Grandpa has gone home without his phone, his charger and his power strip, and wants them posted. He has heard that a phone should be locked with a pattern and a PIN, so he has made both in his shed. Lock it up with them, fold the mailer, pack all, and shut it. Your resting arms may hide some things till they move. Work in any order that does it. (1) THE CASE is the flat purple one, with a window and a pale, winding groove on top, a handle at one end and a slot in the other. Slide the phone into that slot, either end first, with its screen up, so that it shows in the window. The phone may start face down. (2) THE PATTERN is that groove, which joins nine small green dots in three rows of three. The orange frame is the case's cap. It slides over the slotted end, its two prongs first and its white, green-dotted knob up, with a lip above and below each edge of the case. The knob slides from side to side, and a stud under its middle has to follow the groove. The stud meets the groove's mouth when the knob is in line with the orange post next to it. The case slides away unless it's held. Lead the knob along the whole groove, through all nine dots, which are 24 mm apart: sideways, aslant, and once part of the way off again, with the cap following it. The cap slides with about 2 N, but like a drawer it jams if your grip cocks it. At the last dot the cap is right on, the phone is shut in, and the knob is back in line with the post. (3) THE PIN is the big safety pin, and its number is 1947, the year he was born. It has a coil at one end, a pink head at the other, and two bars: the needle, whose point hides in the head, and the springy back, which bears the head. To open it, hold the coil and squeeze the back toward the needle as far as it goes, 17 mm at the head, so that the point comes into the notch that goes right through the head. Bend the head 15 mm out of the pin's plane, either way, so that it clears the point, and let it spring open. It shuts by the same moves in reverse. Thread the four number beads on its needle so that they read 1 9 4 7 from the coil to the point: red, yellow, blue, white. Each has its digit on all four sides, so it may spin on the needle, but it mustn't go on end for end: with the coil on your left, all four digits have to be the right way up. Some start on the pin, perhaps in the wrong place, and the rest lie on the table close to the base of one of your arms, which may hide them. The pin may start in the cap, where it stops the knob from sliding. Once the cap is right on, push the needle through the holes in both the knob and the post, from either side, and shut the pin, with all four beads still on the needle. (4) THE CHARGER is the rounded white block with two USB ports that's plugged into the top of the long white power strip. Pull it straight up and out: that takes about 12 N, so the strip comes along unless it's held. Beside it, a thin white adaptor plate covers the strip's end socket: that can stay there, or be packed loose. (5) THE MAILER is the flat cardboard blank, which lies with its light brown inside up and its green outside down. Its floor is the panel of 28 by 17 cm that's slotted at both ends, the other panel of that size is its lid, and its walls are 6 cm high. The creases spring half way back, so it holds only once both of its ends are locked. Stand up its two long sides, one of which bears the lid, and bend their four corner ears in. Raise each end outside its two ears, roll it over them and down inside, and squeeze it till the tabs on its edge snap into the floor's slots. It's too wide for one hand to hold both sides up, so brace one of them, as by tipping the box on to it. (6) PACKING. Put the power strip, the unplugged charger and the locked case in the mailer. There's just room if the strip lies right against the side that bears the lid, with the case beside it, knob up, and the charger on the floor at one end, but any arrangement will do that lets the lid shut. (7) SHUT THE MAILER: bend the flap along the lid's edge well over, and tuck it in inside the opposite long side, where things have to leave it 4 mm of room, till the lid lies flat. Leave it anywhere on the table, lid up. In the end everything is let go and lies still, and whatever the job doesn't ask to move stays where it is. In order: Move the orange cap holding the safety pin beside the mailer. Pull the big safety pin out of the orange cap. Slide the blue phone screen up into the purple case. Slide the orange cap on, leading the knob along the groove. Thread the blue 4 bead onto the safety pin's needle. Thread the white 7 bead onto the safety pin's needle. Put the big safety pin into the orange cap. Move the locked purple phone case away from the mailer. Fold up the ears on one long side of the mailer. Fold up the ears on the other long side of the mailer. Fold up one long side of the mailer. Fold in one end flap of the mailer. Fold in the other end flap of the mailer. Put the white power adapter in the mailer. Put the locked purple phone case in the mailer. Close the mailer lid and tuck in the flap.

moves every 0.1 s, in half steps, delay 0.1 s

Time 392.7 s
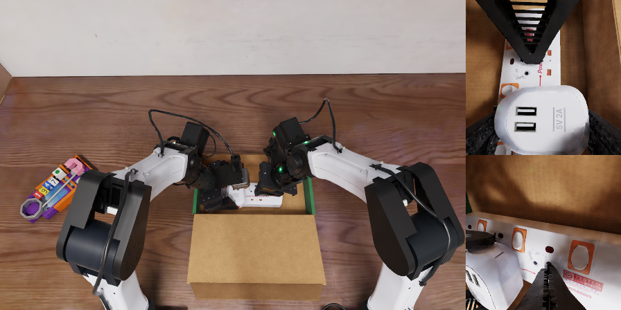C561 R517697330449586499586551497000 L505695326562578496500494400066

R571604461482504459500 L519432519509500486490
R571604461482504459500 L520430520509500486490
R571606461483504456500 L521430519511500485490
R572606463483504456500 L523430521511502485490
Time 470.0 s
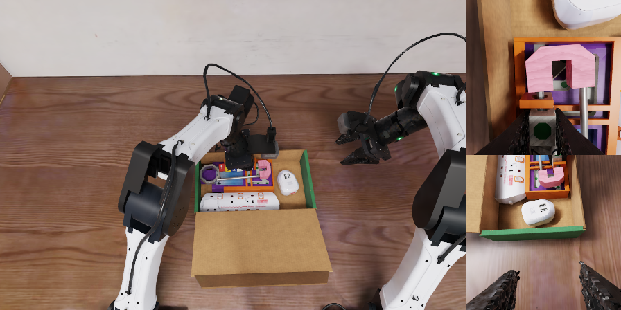C561 R566669344436577499498500600050 L514697348531595498501497400018

L499526486
L497530485495498504490
L494536482494498505490
L496540481494498505490
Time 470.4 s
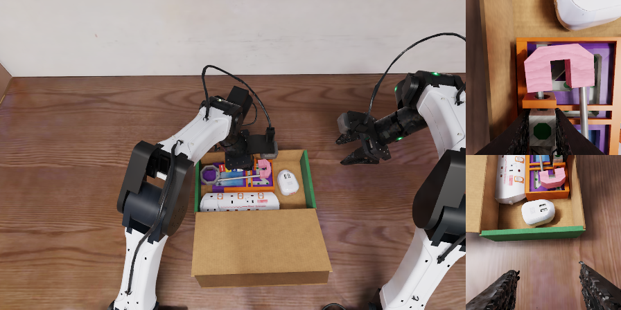C561 R566669344436577499498500600050 L514697349533595499501498400018

L496546478494498505490
L496546478492498506490
L495546479490498507490
L495546479490498507490
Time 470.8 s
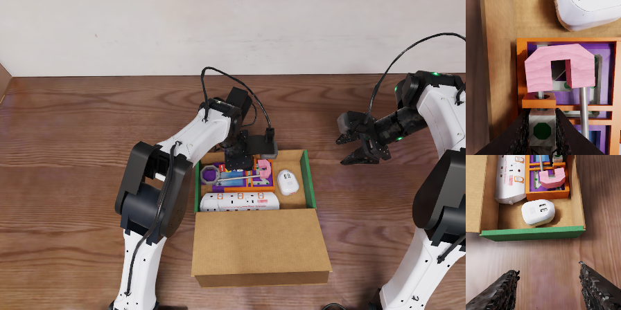C561 R566669344436577499498500600050 L514697349533594500502500400018

L495546479490498507490
L495546479490498507490
L495546479490498507490
L495546479490498507490
L495546479490498507490
L495546479490498507490
L495532484492498506514
L495520489495498506513
L492492493496498505511
L489466495499496506500
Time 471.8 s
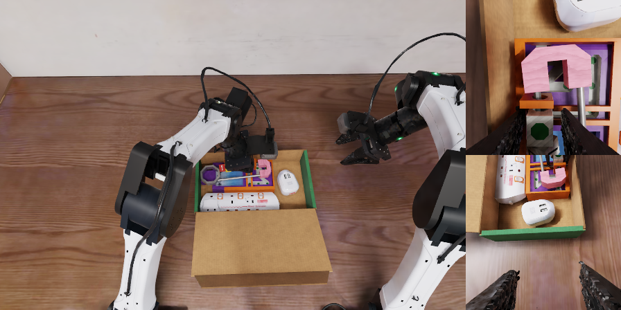C561 R566669344436577499498500600050 L515697349534594500502499400030

L487444499498494504500
L489424505502492499500
L470424492489474488500
L449430478475454479500
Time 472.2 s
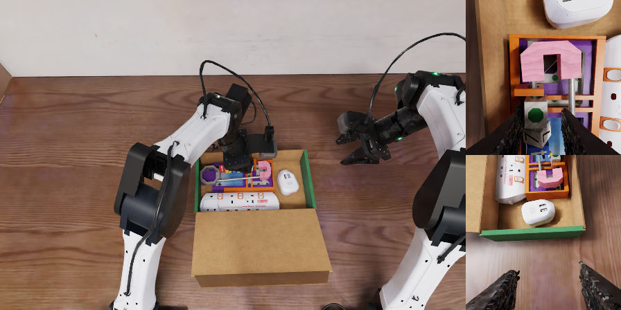C561 R566669344436577499498500600050 L512691346532595495505494400030

L435442461462438471500
L434460447452432468500
L440470438446432467500
L444470437445432466500
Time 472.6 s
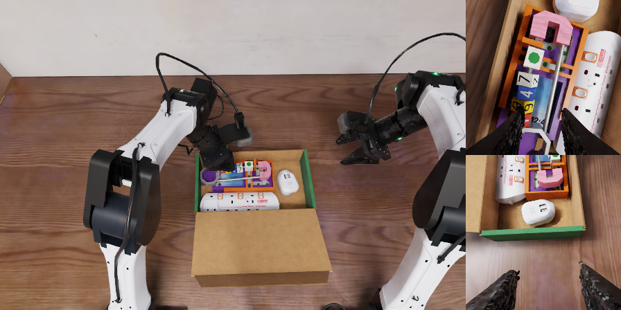C561 R566669344436577499498500600050 L499684341547588490535471411030

L444466440447432464500
L445464441447432462500
L446464443447432462500
L446464443446434463500
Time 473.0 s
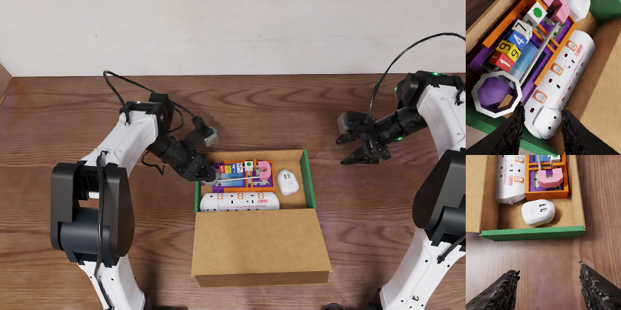C561 R566669344436577499498500600050 L486680333565575490556443440030

L446464446446434463500
L445464448449434463500
L445472441451434464500
L446480433451436464500
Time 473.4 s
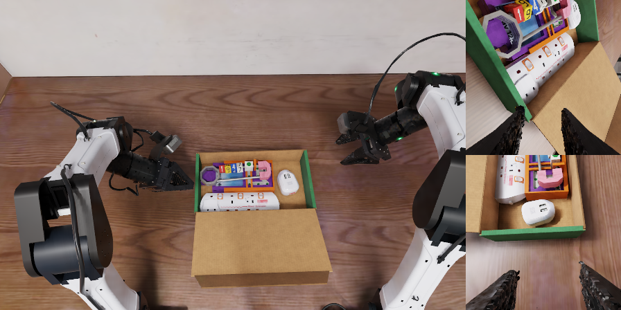C561 R566669344436577499498500600050 L474676324580560498559421481030

L463502423462452471500
L481522420475466479500
L500538416486484488500
L506546416495492494500
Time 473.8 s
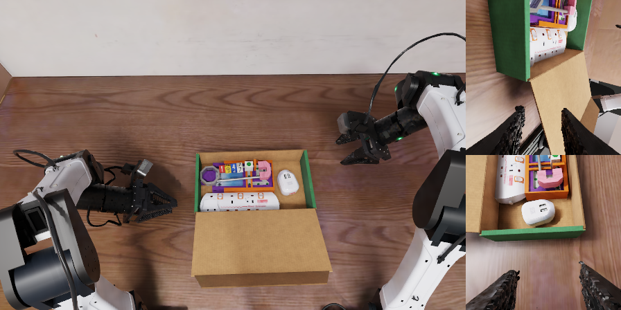C561 R566669344436577499498500600050 L469678310586550506549414511030

L508552420
L507554418
L506558416506504501500
L506560414505506504500
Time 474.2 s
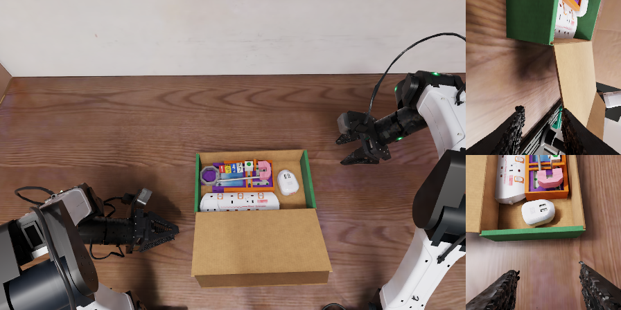C561 R566669344436577499498500600050 L470687297587548510546412514030

L504542438504508505500
L503524463504510505500
L500512483502508503500
L502510486501506502500
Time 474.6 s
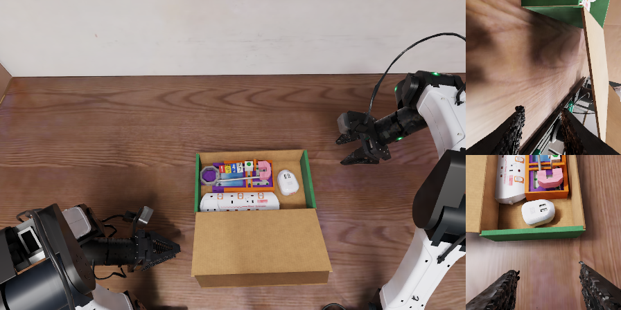C561 R566669344436577499498500600050 L470691292587549510548413510030

L502510486
L504510485
L502510486
L502510486
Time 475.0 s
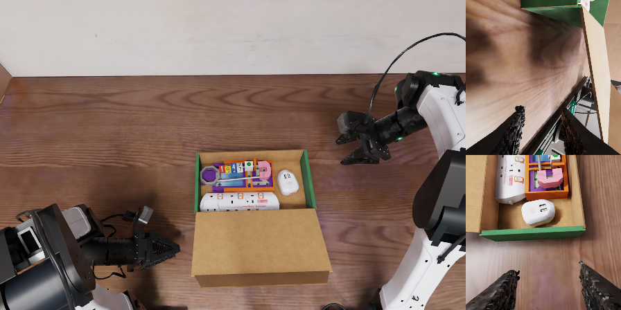C561 R566669344436577499498500600050 L470691291587549510548413509030

L504510485
L504510485496504501500
L504508485496504501500
L504510485496504501500
L505510486496504501500
L504510485496504501500
L504508485496504501500
L504508485496504501500
L504508485496504501500
L504508485496504501500
L504508485496504501500
L503508488
L502506493
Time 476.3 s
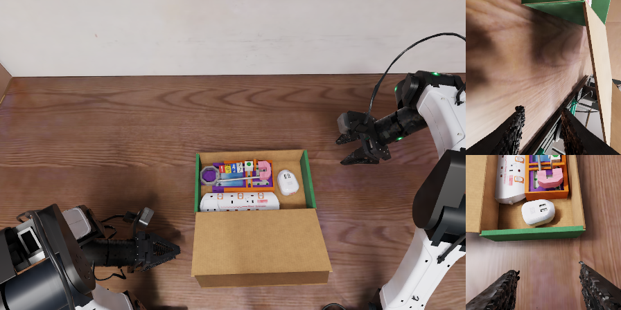C561 R566669344436577499498500600050 L470692290587549509548413509030

L502504496
L500504497
hold
hold
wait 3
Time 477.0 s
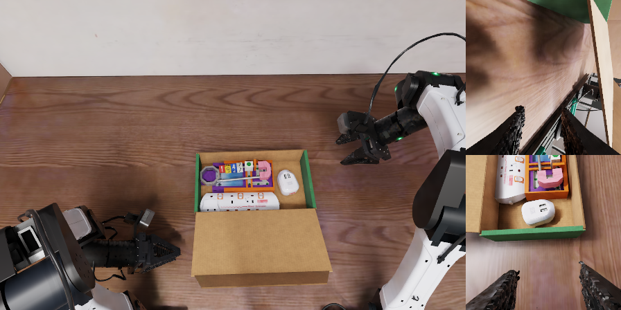C561 R566669344436577499498500600050 L470692290587549508548413509030

hold
hold
hold
L524500500500500500470
L547500500500500500470
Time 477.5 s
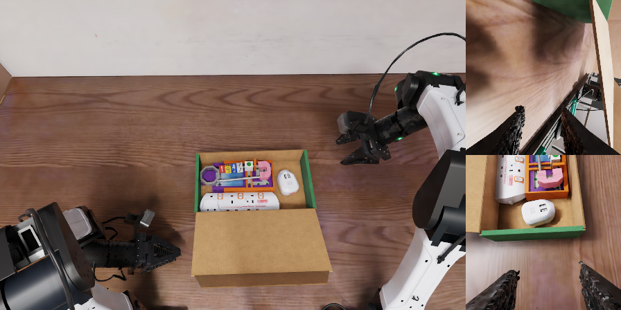C561 R566669344436577499498500600050 L470693290586550508549413508010

L566492502496496498491
L572482507494490495500
L566460509489488491500
L559440506481486487500
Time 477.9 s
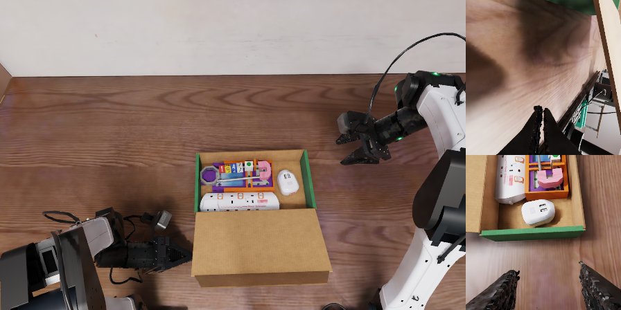C561 R566669344436577499498500600050 L480694289584554507554416501000

L539414519483486487500
L522396526485488489500
L510388552491490491500
L504388574502494493500
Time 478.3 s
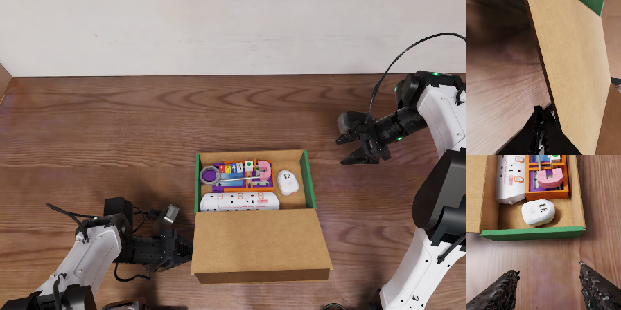C561 R566669344436577499498500600050 L484682292585553506552415511000

L505400588504496492500
L507412594501498492500
L508436596500498493500
L508450593500498493500
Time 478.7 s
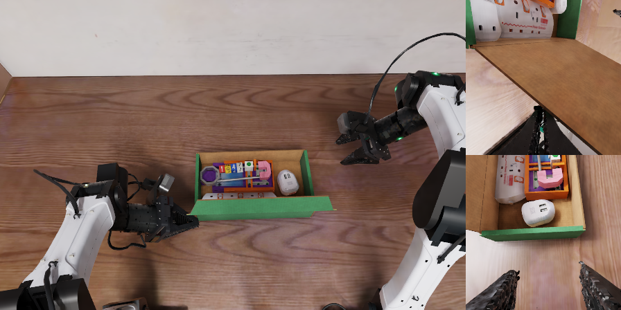C561 R566669344436577499498500600050 L483670306585553508552415510000

L509462573499498491500
L508474576501500492500
L508484583502500493500
L509486577505500494500
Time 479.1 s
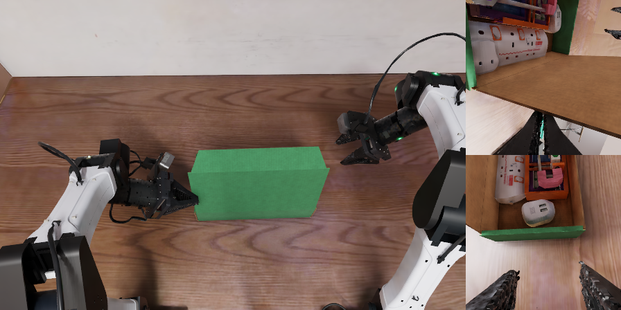C561 R566669344436577499498500600050 L483670318585552507551415512000

L510498575502500493500
L509506570502500493500
L509510567502500493500
L509498546502500493500
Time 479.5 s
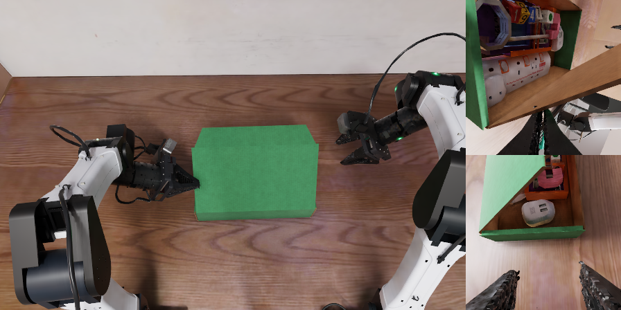C561 R566669344436577499498500600050 L483675328585552507551415512000

L510496537504500495500
L510498537506500495500
L510502537504500495500
L510502530
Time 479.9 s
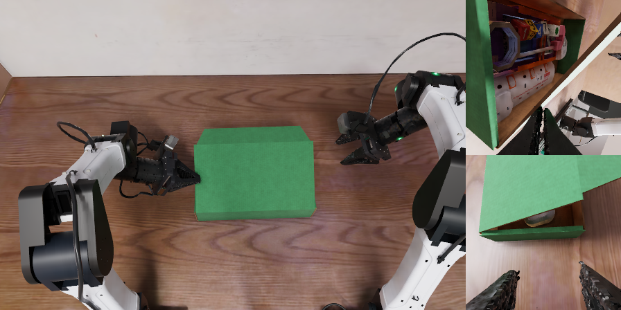C561 R566669344436577499498500600050 L483678332585552507551415512000

L508498529
L510494527
L510492527
L510494527
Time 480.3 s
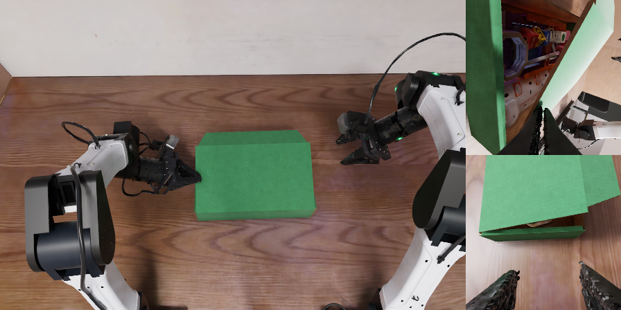C561 R566669344436577499498500600050 L483681334586551507550414512000

L510494527
L509492523
L510486520
L510484517
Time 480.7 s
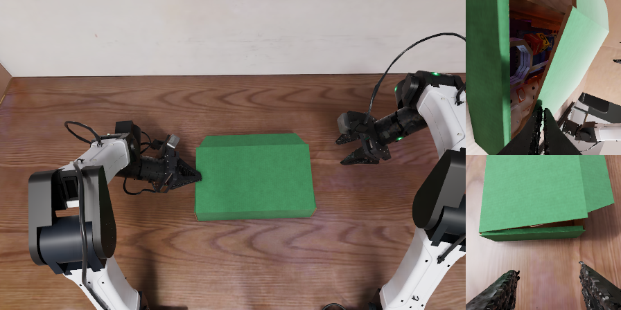C561 R566669344436577499498500600050 L483683335586551507550414512000

L510482517
L509482516
L509482516
L509482516
L509482516
L509482516
L508486511
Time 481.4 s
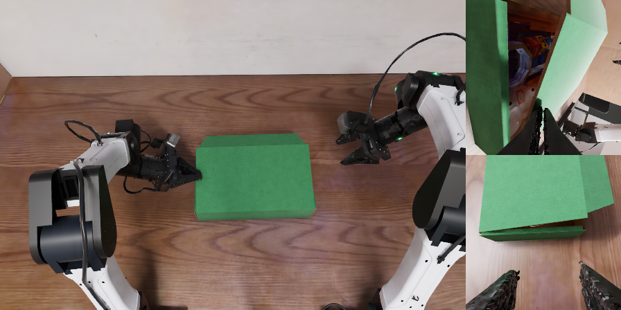C561 R566669344436577499498500600050 L483682337586551507550414511000

L506490505
L504494502
L504496502
L504496502
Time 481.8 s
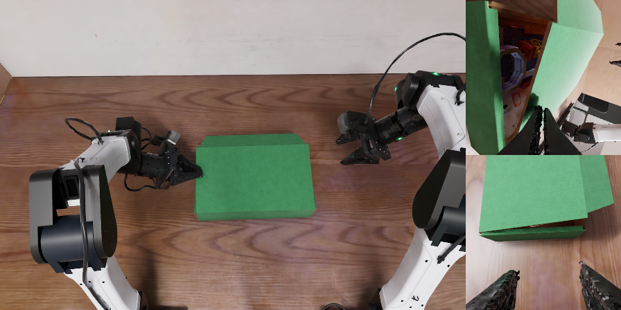C561 R566669344436577499498500600050 L483681337586550507549414511000

L504496502
L504496502
L502496503
L501496502
L501496502
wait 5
R486498522501500504540 L494470468503498508500
R473496547500500510540 L485444435506496515500
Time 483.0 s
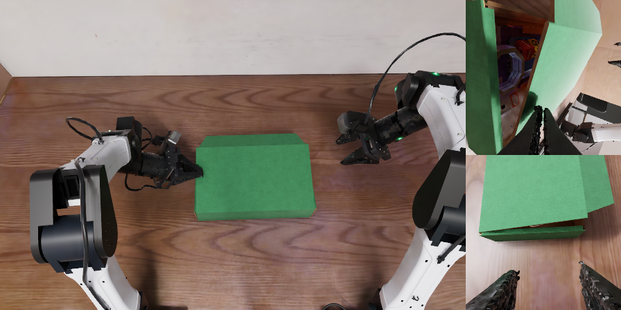C561 R566669344436577499498500600070 L484680337586550507549413511000

R463494569501502514522 L506448409526488546500
R451496573499502518500 L528470406545478576500
R438494565496502518500 L544500404546466593500
R434494558495504516500 L534524411540450599500
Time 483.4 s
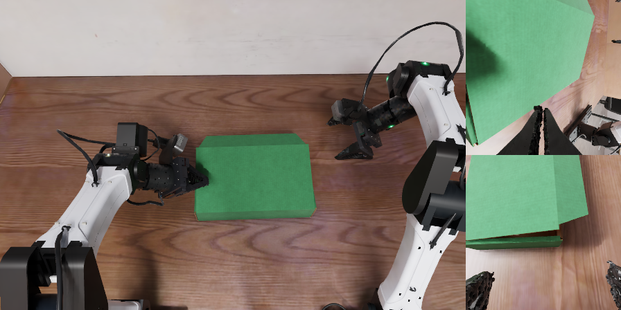C561 R561669355431572499498499600092 L494668321572566524569429486000

R421498538493504510500 L514544431543436603500
R414502518489504505500 L501544450555426606500
R411506508487504502500 L512544472562426598500
R415510502484504499500 L533538481567432592500
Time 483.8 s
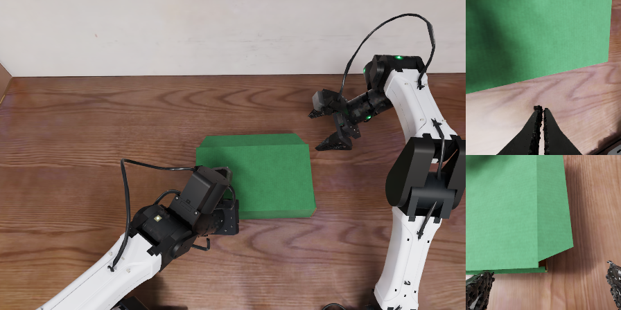C561 R549670359429571497497502600092 L506674304535584541594469485000

R433520499480506500500 L561526510563442566500
R450528499477506499500 L587506541560454531500
R467534502477506499500 L586504554548462507500
R475534503480504500500 L589510547534474500500
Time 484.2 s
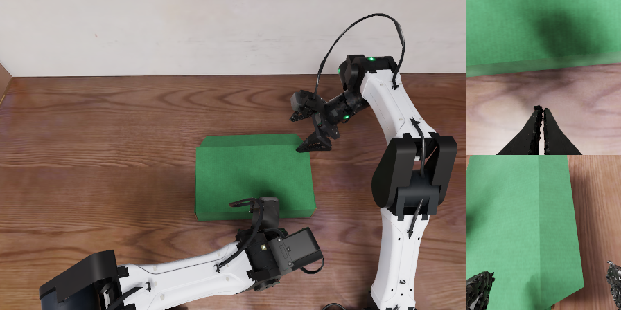C561 R540674359430571491498511599092 L522684302502581559600500497000

R480526503483504500500 L577526538526482498500
R482522503487502499500 L561540532520488500500
R487520502488502501500 L535546534517490503500
R488520501491500501500 L521546536515492504500
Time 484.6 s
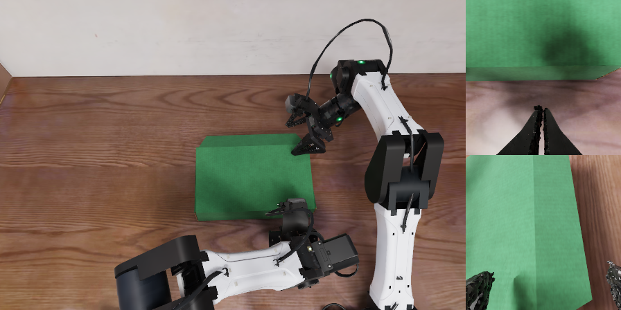C561 R538678359430570486500519598092 L536693305500578563600498502000

R488522501491500501500 L504530539515494504500
R488522501491500501500 L493514545514494505500
R490514503493500500500 L485498538514494505500
R490506503 L480494534513494508500
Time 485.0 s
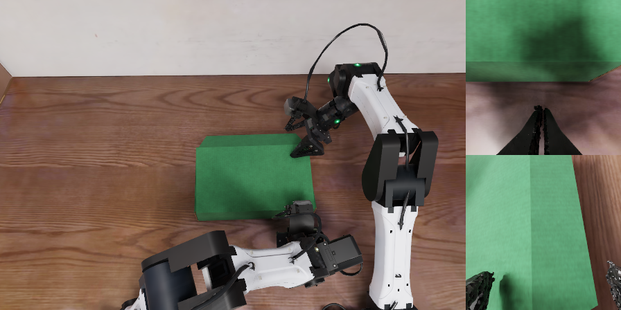C561 R538681359430570483500523597092 L539699308501577564600496502000

R490502503 L483492525511496509500
R490500503 L482492523511496509500
R488502501 L482492523511496509500
R488502501 L482492523511496509500
R488502501 L482492523513496508500
R490502503 L482492523511496509500
R491502501 L482492523511496509500
R491502501 L482492523511496509500
R491502501 L482492523511496509500
R491502501 L482492523511496509500
R491502501 L482490523511496509500
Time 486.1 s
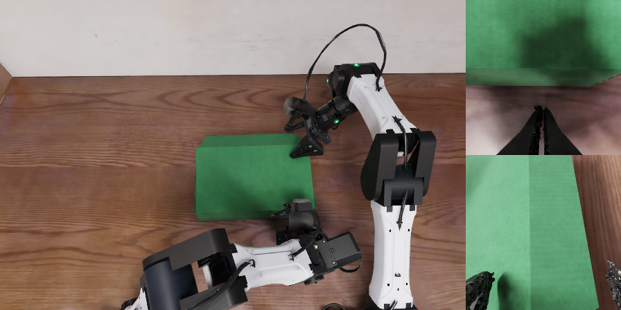C561 R538681359430570483500523597092 L539699308501577564600497503000

R491502501 L484490519510496507500
R491502501 L488492514509498506500
R493502500 L490494510508498504500
L491496509506498505500
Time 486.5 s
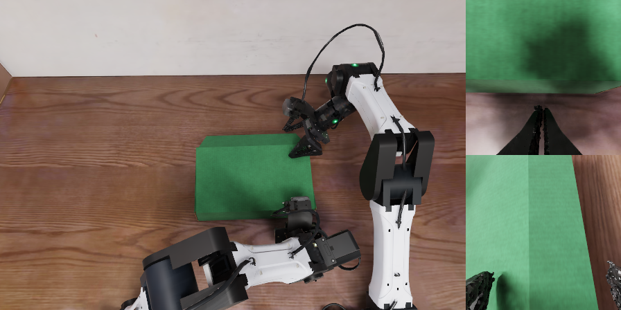C561 R537682359430570483500524597092 L538698310499575566600498503000

L490496507505498504500
L492496506505498504500
L492496506
L490496507505498504500
L492496506
L492496506
L492496506
L492496506
R499498491493508508500 L491496514
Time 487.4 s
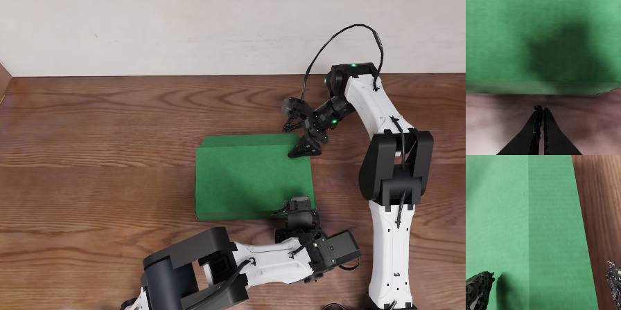C561 R537681359430569483500524597092 L538698310499575566600498503000

R496494481487516512500 L493496520
R496494468479516513500 L494498522
R500476463481514509500 L497496520
R502460466489510505500 L501496514504500499500
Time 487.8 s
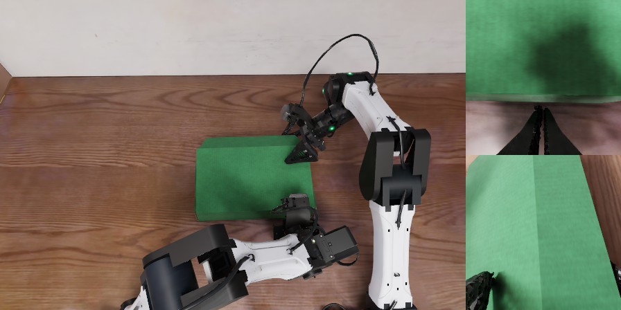C561 R535686355426564479504535594092 L537698313497574567600500504000

R504456465491508504500 L502494513
R506462461490504503500 L500494510
R507470458487504499500 L500494510504498499500
R506474468493502500500 L500494510
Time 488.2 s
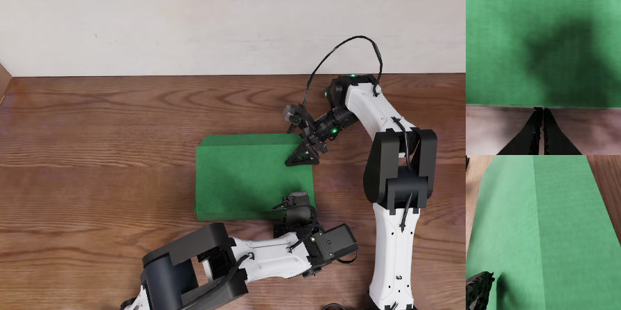C561 R535682351424561478506540591092 L537698313497574567600500504000

R508476467 L500494510
R508476467 L500494510
R508476470 L500494510
R507474480 L500494510
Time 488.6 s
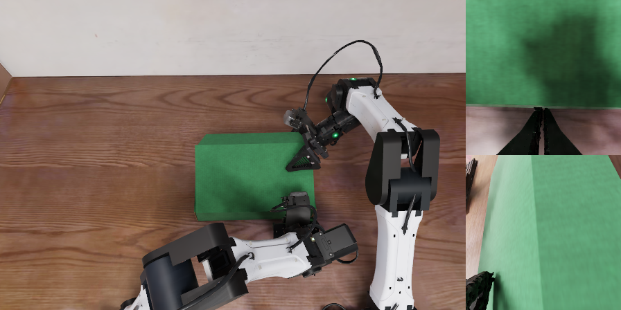C561 R535682347424560475506544589092 L537698313497574567600500504000

R506476481 L500494510
R506482478 L500494510
R507484472 L500494510
R508488470 L500494510
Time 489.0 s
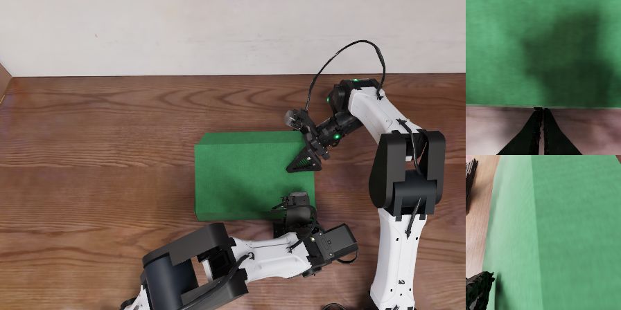C561 R535680346423560478506541591092 L537698313497574567600500504000

R509494471 L500494510
R508498474496500495500 L500494510
R510502476495498494500 L500494510
R510502476495498494500 L500494510
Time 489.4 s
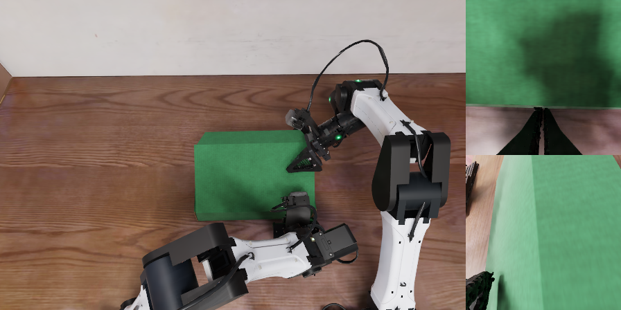C561 R535679346422559479506540592092 L537698313497574567600500504000

R510502476495498494500 L500494510
R510502476495498494500 L500494510
R510502476495498494500 L500494510
R510504476495498494500 L500494510
R509506479495498494500 L500494510
R506504481495498494500 L500494510
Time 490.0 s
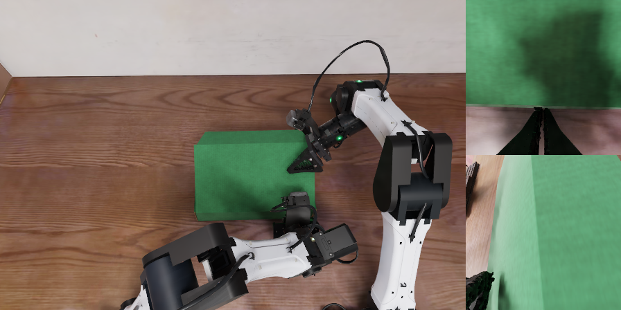C561 R536679345422559479506540591093 L537698313497574567600500504000

R506504481495498494500 L500494510
R506504481497498492500 L500494510
R502500499499504491500 L500494510
R499498516500508490500 L500494510
R494494532502514489500 L499494508
R487488544506516491500 L499494506
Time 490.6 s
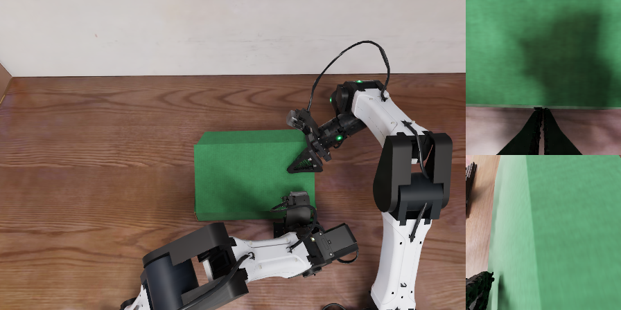C561 R536680347423561481511542590093 L537697314498573568600499504000

R483482552506520491500 L498496504
R483482552505522489500 L498496501
R489484543504518492500
R488482538504516492500 L501502492
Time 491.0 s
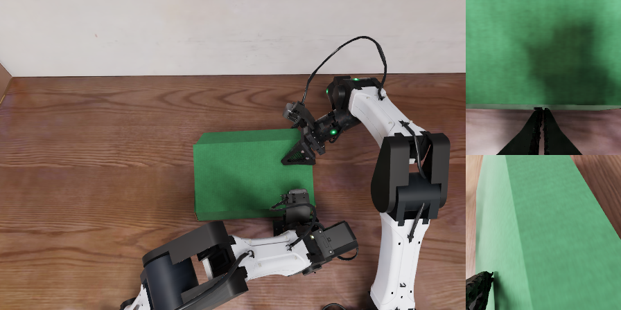C561 R534680353425565488521541589093 L537696315497572570600499506000

R488480534505514494500 L501504492
R486480532506512495500 L503504490
R491482529506512495500 L502504489
R494480529506510495500 L502504489
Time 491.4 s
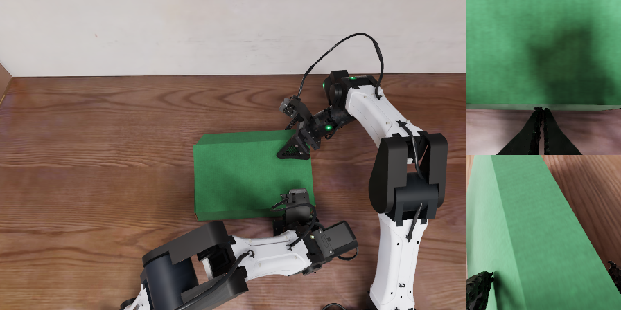C561 R532680357426566493528541587093 L537696315496572570600499506000

R496480528508510497500 L502504489
R498480531508510497500 L502504489
R499482526506508498500 L502504489
R498482521509506499500 L502504489
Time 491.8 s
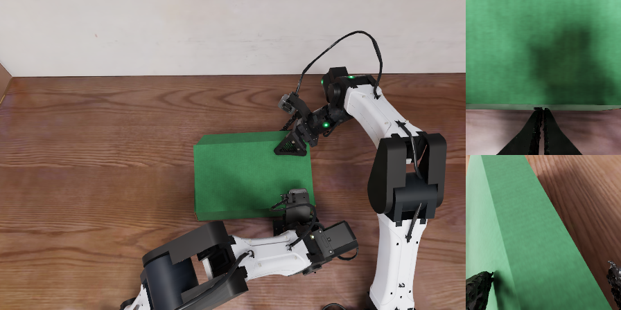C561 R532679359426567496532541585093 L537696315496572570600499506000

R499486518509502499500 L501504492
R499486513507502500500 L500504493
R500486510507500500500 L498504494
R500486510507500500500 L498504494
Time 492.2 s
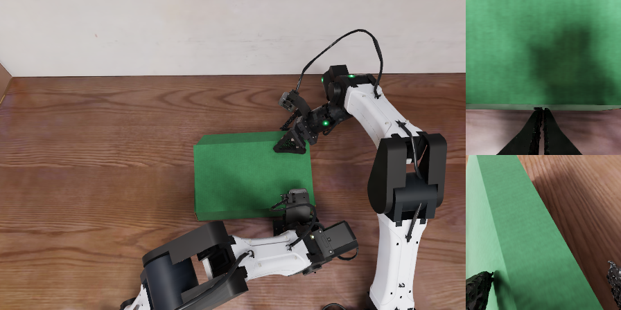C561 R532679360426567497533541585093 L537696315497572570600499506000

R500486510509500499500 L500504493
R500486510509500499500 L498504494
R500486510507500500500 L498504494
R500486510507500500500 L498504494
R500486510509500499500 L498504494
R500486510509500499500 L498504494
R500486510507500500500 L498504494
R500486510507500500500 L498504494
R500486510509500499500 L498504494
R500486510509500499500 L499504496
R500486510507500500500 L499502496
R500486510509500499500 L499502496
R500486510509500499500
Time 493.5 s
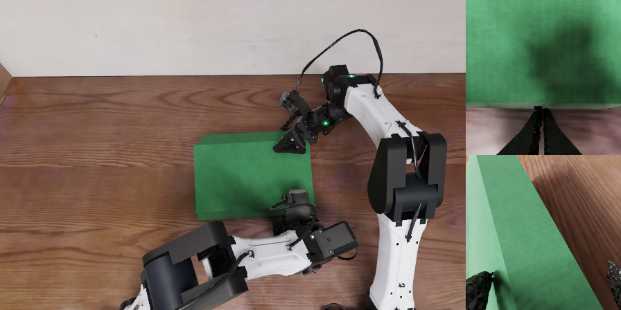C561 R532679360426567497533541585093 L537697315497572569600499506000

R500486510509500499500
R500486510509500499500
R500486510507500500500
R500486507506500498500
R500488507506500498500
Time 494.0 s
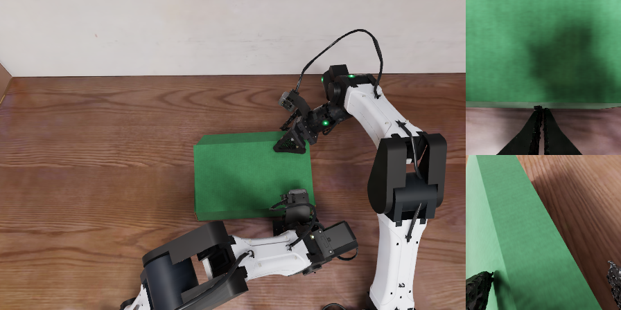C561 R532679360426567497533540585093 L537697315497573569600499506000

R500488507506500498500
R500488507506500498500
R499488498512494489500
R498488487517488480500 L498500501
R496488478521484475500
R499488471521482475500
R506498468514484482500
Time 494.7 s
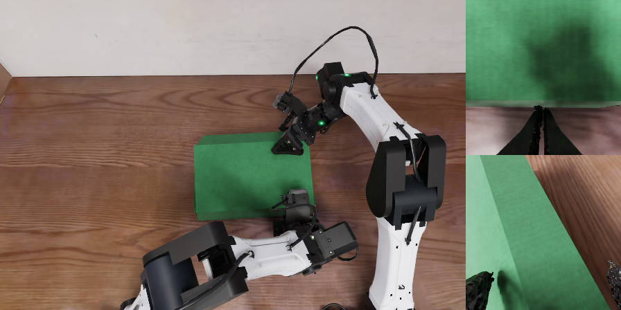C561 R530677358433575498532531590093 L537697315497573569600499506000

R512508472505488489500
R512514469494492495500 L498500504
R511516465488494497500
R511516467487496499500
